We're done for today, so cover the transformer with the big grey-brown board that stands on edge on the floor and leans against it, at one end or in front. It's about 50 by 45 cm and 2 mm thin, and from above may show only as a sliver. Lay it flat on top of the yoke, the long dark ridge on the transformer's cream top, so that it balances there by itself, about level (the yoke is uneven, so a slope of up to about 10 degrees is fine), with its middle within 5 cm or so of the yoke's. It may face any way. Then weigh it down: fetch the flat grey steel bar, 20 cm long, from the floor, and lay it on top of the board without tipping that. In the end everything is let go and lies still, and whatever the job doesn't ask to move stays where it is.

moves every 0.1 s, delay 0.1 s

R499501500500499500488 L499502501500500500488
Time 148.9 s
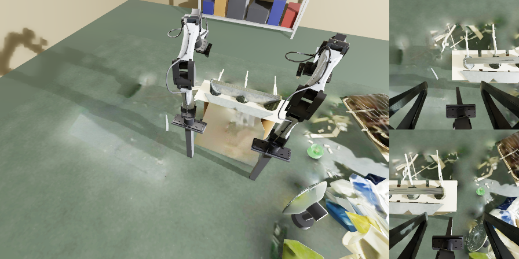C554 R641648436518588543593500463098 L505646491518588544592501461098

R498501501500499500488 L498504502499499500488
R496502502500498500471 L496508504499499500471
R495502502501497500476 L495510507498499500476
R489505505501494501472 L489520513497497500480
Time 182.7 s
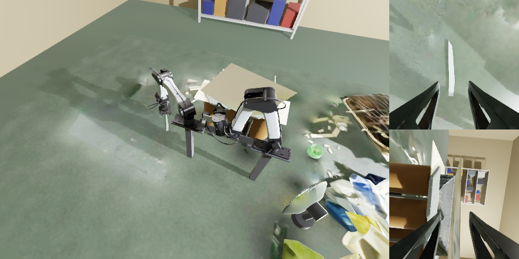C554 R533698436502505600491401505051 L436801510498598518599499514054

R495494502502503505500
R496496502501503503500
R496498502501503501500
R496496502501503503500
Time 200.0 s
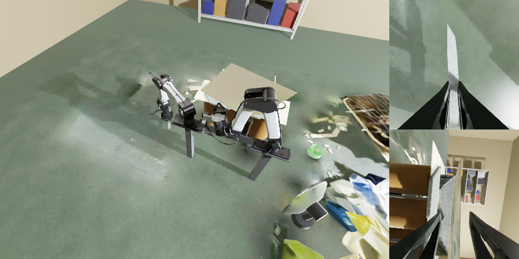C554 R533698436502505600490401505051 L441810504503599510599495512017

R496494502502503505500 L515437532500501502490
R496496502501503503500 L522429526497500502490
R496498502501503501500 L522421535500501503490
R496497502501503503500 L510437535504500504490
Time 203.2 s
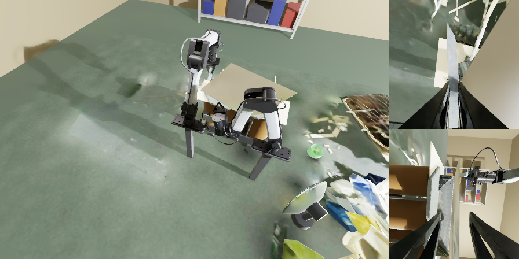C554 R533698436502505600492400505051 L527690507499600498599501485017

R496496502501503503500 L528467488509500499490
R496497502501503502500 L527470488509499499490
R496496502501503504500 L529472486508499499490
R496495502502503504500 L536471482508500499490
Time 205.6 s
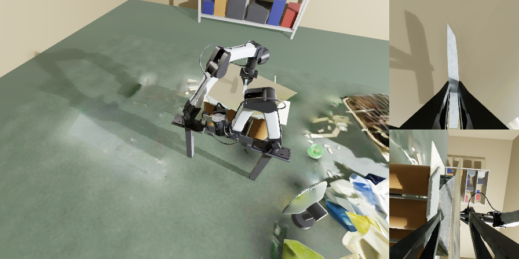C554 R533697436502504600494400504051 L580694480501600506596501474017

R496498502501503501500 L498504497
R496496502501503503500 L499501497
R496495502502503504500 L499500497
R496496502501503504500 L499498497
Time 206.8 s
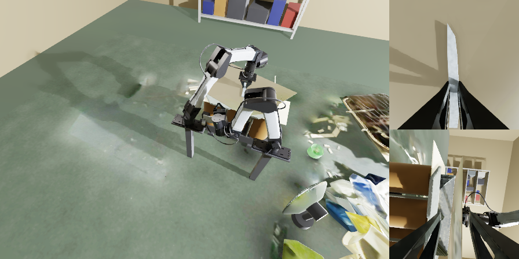C554 R533698436502505600492400505051 L580699480501600507596501474017

R496497502501503502500 L499498496
R497499502501503500500 L499498497
R496497502501503502500 L499498497
R496497502501503502500 L499498497
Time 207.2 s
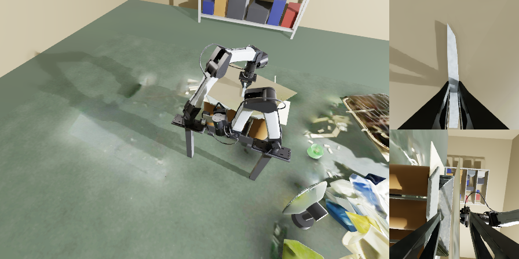C554 R533697436502505600493400505051 L580699480500600508596502474017

R496498502501503502500 L499498497
R496496502501503503500 L499498496
R496496502501503503500 L499498497
R496496502501503504500 L499498497
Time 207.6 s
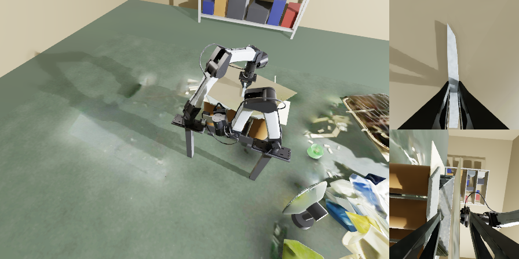C554 R533698436502505600491401505051 L580699480500600508596502474017

R496495502502503504500 L499498497
R496494502502503504500 L499498497
R496496502501503503500 L499498497
R497498502501503501500 L499498497
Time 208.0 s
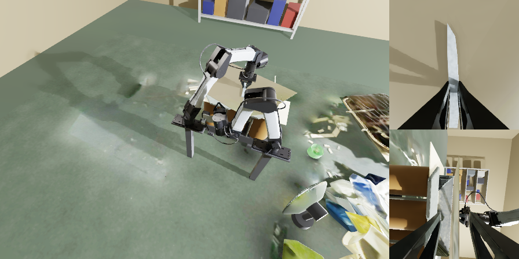C554 R533697436502505600493400505051 L580699480500600508596502474017

R496496502501503503500 L499498497
R496495502502503504500 L499498497
R496496502501503503500 L499498497
R496497502501503502500 L499498497
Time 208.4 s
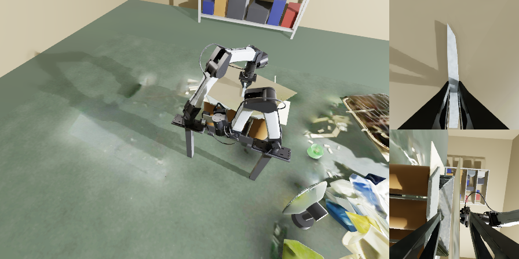C554 R533697436502505600492400505051 L580699480500600508596502474017

R496497502501503502500 L499498497
R496495502502503504500 L499498497
R496495502502503504500 L499498497
R496496502501503503500 L499498497
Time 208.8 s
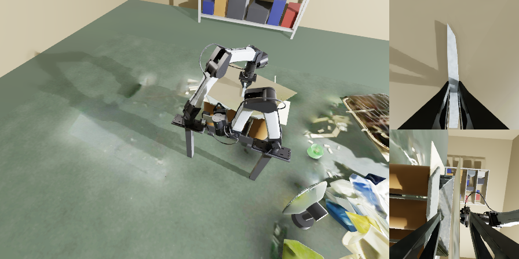C554 R533697436502505600493400505051 L580699480500600508596502474017

R497498502501503501500 L499498497
R496497502501503502500 L499498497
R496496502501503503500 L499498497
R496496502501503503500 L499498497
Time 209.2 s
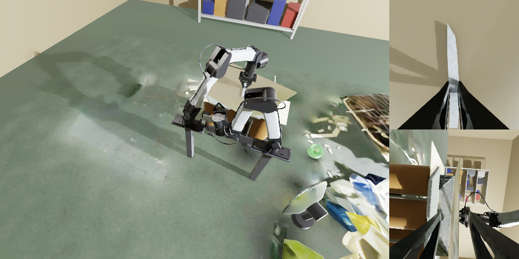C554 R533698436502505600491401505051 L580699480500600509596502474017

R496495502502503504500 L499498497
R496495502502503505500 L499498498
R496496502501503503500 L499498498
R497499502501503501500 L500498498
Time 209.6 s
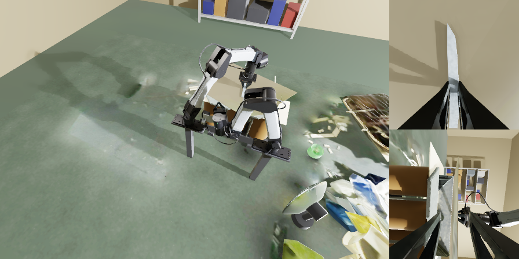C554 R533697436502504600493400505051 L580699480500600509597502474017

R496497502501503502500 L499498498
R496496502501503503500 L500498498
R496497502501503502500 L500498498
R496495502502503504500 L500498498
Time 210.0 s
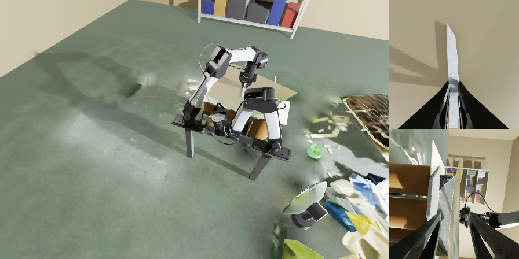C554 R533698436502505600491401505051 L580699480500600509597502474017

R496495502502503504500 L500498498
R496497502501503502500 L500498498
R497499502501503501500 L500498498
R496498502501503502500 L500498498
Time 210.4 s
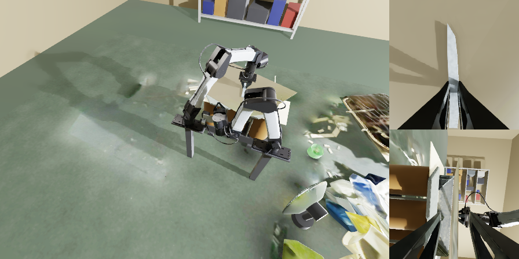C554 R533697436502505600492400505051 L580699480500600509597502474017

R496497502501503503500 L500498498
R496497502501503502500 L500498498
R496497502501503503500 L500498498
R496496502501503503500 L501498498
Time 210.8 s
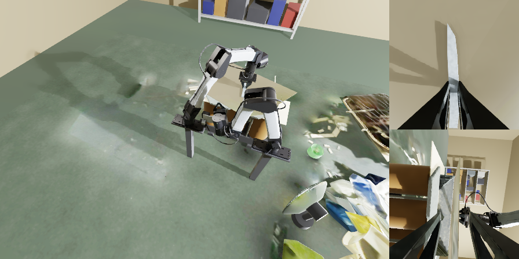C554 R533698436502505600491400505051 L580699480500600509597502474017

R496496502501503504500 L501498499
R496495502502503504500 L501498499
R496494502502503505500 L501498499
R496496502501503503500 L501498499
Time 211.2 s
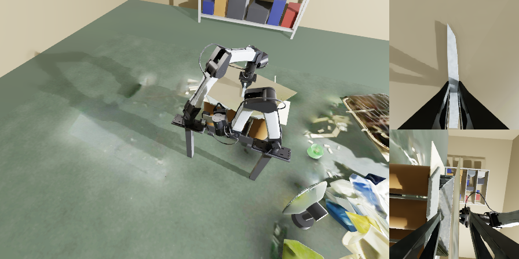C554 R533697436502505600493400505051 L580699480500600509597502474017

R497498502501503501500 L501498499
R496497502501503503500 L501498499
R496496502501503503500 L501498499
R496496502501503503500 L501498499
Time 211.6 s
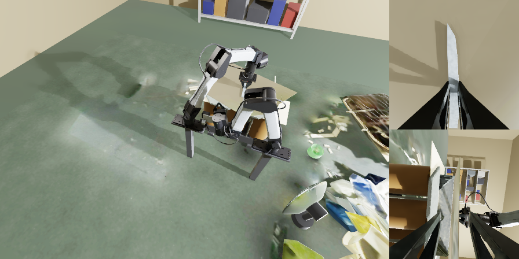C554 R533698436502505600491401505051 L580699480500600509597502474017

R496495502502503504500 L501498499
R496494502502503505500 L501498499
R496496502501503503500
R496498502501503501500 L501498499
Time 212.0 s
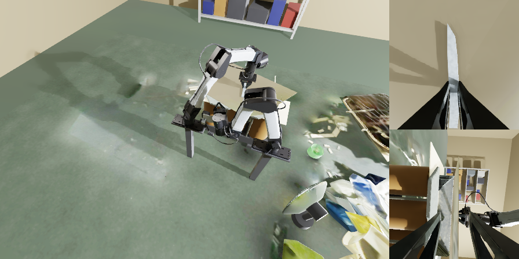C554 R533697436502505600493400505051 L580699480500600509597502474017

R496496502501503503500 L501498499
R496495502502503504500 L501498499
R496495502502503503500
R496496502501503502500
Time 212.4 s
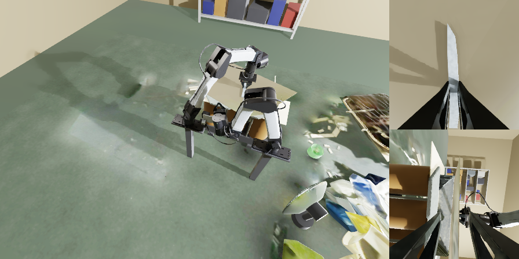C554 R533697436502504600493400505051 L580699480500600509597502474017

R497499502501503500500
R496498502501503502500
R496497502501503503500
R496498502501503502500
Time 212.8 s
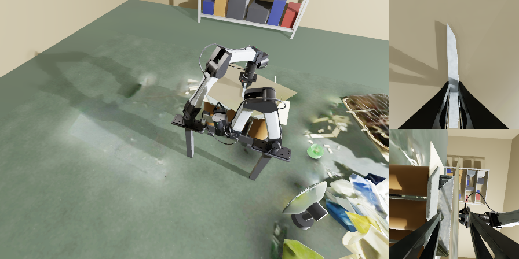C554 R533697436502505600492400505051 L580699480500600509597502474017

R496496502501503503500
R496496502501503504500
R496496502501503504500
R496494502502503505500
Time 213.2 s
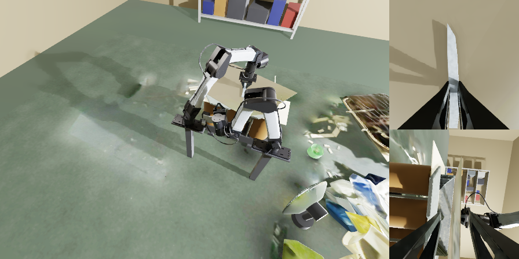C554 R533698436502505600490401505051 L580699479500600509596502474017

R495494502502503505500 L499499502
R496495502502503503500 L499499503
R496497502501503501500 L499499503
R497498502501503501500 L499499503
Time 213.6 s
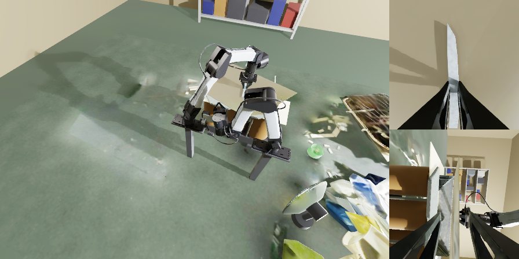C554 R533697436502504600494400505051 L580699479501600509596502474017

R497498502501503501500 L499499503
R496497502501503502500 L499499503
R496497502501503502500 L499499503
R496497502501503502500 L499499502501499500522
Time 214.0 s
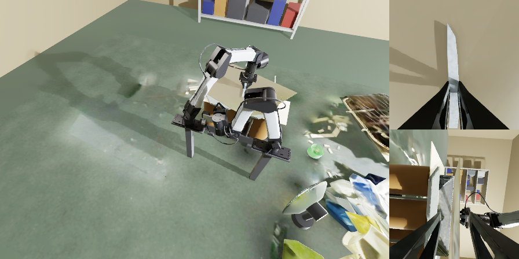C554 R533698436502505600492400505051 L580699479501600509596502474017

R496496502501503503500 L499499502501499500522
R496496502501503503500 L499499502501499500517
R496495502502503504500 L499500502
R495494502502503505500 L498500502
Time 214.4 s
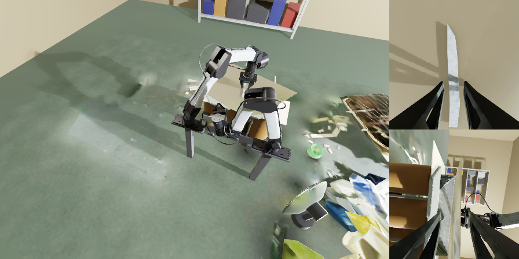C554 R533698436502505600491401505051 L580699479501600509596501474038

R496496502501503503500 L498501502
R497498502501503501500 L498493501
R496496502501503503500 L497485500
R496495502502503504500 L500468500
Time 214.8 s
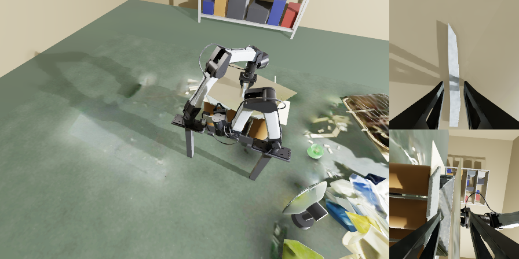C554 R533698436502505600491400505051 L578698478498600507596504474038

R496496502501503503500 L506454502502499497500
R496496502501503502500 L508456503503499496500
R496497502501503502500 L509468502503499497500
R496494502502503505500 L507488501
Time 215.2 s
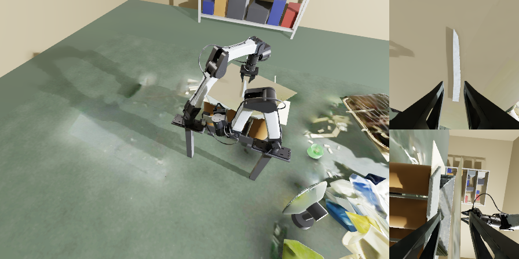C554 R533698436502505600490401505051 L578684478500600508596502474038

R496494502502503505500 L508500502
R496496502501503503500 L506508503
R496497502501503502500 L505509503
R496496502501503503500 L505510504
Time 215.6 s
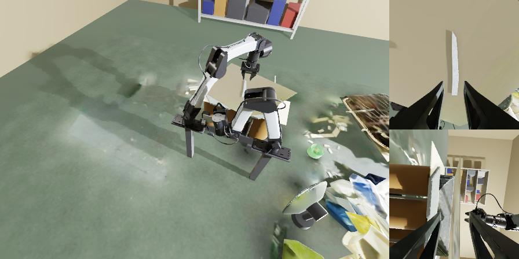C554 R533698436502505600491401505051 L579680477502600509597500474038

R496495502502503504500 L505510503
R496494502502503504500 L504510503
R496496502501503503500 L505510503
R497498502501503501500 L505510503
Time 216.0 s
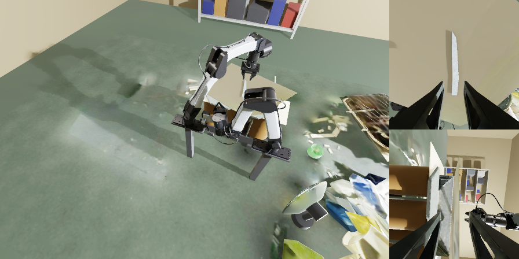C554 R533697436502505600493400505051 L579680477502600509597500474038

R496496502501503503500 L505510503
R496495502502503504500 L505510503
R496496502501503503500 L505510503
R496497502501503502500 L505510503
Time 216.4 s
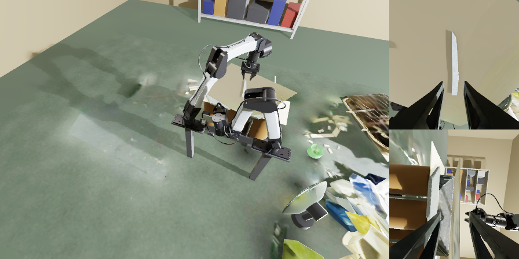C554 R533697436502505600492400505051 L579680477502600509597500474038

R496497502501503502500 L505510503
R496494502502503504500 L505510503
R496495502502503504500 L505510503
R496496502501503503500 L504510503
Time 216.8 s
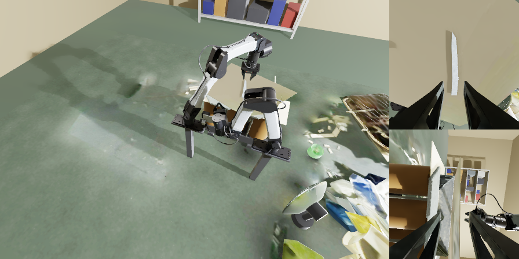C554 R533697436502505600493400505051 L579680477502600509597500474038

R497498502501503501500 L502509502
R496497502501503503500 L501504502
R496496502501503504500
R496496502501503503500
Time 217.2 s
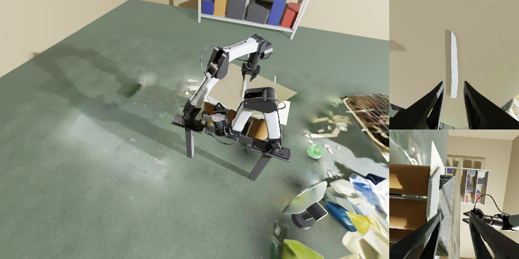C554 R533698436502505600491401505051 L580682478500600509597502475038

R496495502502503504500
R496494502502503505500
R496496502501503503500
R496498502501503501500
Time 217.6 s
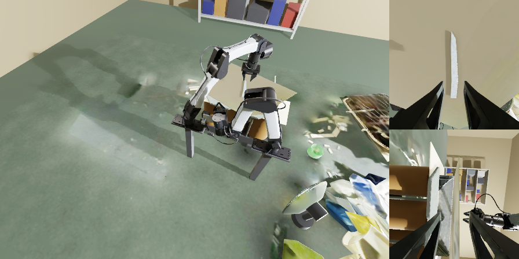C554 R533697436502505600493400505051 L580682478500600509597502475038

R496496502501503503500
R496495502502503504500
R496495502502503503500
R496496502501503502500
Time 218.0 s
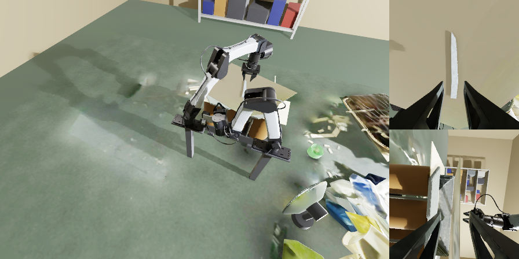C554 R533697436502505600493400505051 L580682478500600509597502475038

R497499502501503500500
R496497502501503502500
R496496502501503503500
R496497502501503502500
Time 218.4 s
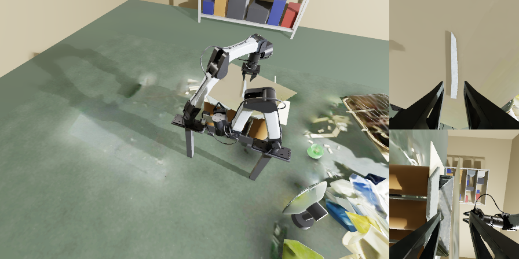C554 R533698436502505600491401505051 L580682478500600509597502475038

R496496502501503504500
R496495502502503504500
R496495502502503504500
R496496502501503503500
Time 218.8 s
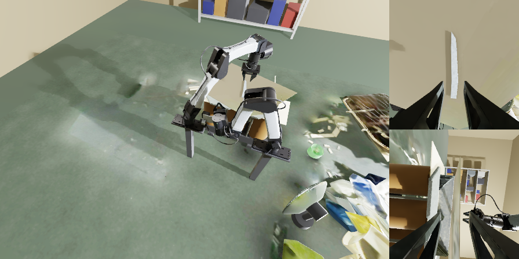C554 R533697436502505600493400505051 L580682478500600509597502475038

R497499502501503501500
R496497502501503502500
R496496502501503503500
R496497502501503502500
